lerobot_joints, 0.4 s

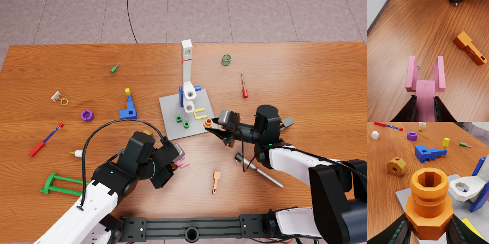R joints 9 93 29 33 -56 -33, 315 -64 128, 36 89 -29, 93 -34 12, 30. L joints -29 63 30 -26 27 16, 184 59 113, 19 -62 -76, -83 -52 22, 15. Camera 58 35 795, 37 -1 -93, -2 -100 1
{"right_j1.pos": 9.0, "right_j2.pos": 93.4, "right_j3.pos": 28.7, "right_j4.pos": 33.4, "right_j5.pos": -56.0, "right_j6.pos": -33.4, "right_grip.pos": 32, "left_j1.pos": -29.4, "left_j2.pos": 62.8, "left_j3.pos": 30.2, "left_j4.pos": -26.0, "left_j5.pos": 26.6, "left_j6.pos": 15.9, "left_grip.pos": 17}

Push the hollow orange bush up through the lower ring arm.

{"right_j1.pos": 8.8, "right_j2.pos": 103.5, "right_j3.pos": 19.0, "right_j4.pos": 60.7, "right_j5.pos": -43.0, "right_j6.pos": -15.1, "right_grip.pos": 0, "left_j1.pos": -16.7, "left_j2.pos": 89.2, "left_j3.pos": 64.3, "left_j4.pos": -51.5, "left_j5.pos": 34.6, "left_j6.pos": 54.1, "left_grip.pos": 0}
